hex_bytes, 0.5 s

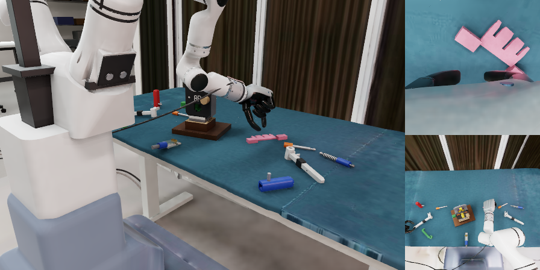R 185 322 930, 18 98 -3, 58 -8 81, 29, tips -10 97 121, -26 120 148, -24 69 86, -40 74 73, -55 78 62. L -330 337 1248, 75 64 -15, 19 0 98, 27, tips -12 95 120, 3 121 150, 10 72 83, 28 75 80, 45 79 71. Camera 377, 0 35 94, 100 0 0

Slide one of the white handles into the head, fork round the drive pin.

6B68588C776146D56FA8F800800800800800800800800800800800800800800800800800800800800800AE9800800800800800800800800800800800800800800800
